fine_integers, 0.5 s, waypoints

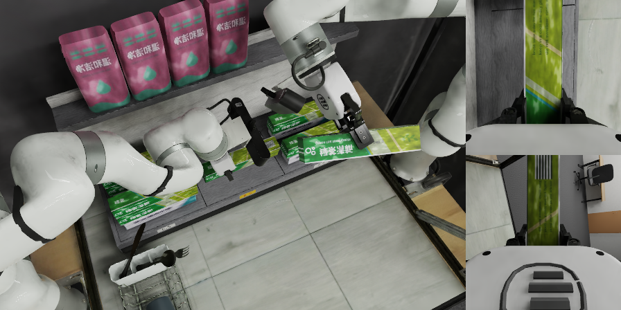R -58 -168 472, -82 -21 -53, -57 16 81, 39. L 147 22 181, 14 -25 -96, -99 -2 -14, 34. Camera -322 210 1070, 47 -21 -86, -40 -92 1
-5811,-16775,47153,15116,-15894,-5835,3907,14709,2237,18088,21492,-21401,4354,3426

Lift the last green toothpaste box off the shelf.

1894,-20947,33469,15695,-19782,-1035,2565,14699,2122,18237,21454,-21398,4404,2645
